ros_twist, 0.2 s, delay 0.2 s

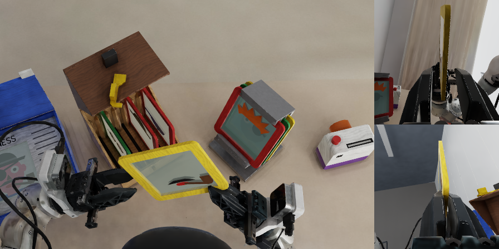R 217 -30 231, 15 66 74, 98 0 -19, 5. L 219 90 227, 10 -87 48, -98 -1 19, 23. Camera -3 -3 859, 45 3 -89, 7 -100 1

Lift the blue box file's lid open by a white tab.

right_twist: {linear: {x: 0.000, y: 0.000, z: 0.000}, angular: {x: 0.00, y: 0.00, z: 0.00}}
right_gripper: {position: 0.000}
left_twist: {linear: {x: -0.001, y: 0.005, z: -0.005}, angular: {x: 0.04, y: 0.01, z: -0.01}}
left_gripper: {position: 0.000}
